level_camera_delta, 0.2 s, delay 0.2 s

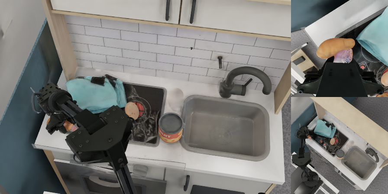R -205 822 452, 5 100 5, 62 -7 78, 20. Camera 951, 0 84 55, 100 0 0

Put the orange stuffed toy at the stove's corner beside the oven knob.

R480537488500498500480
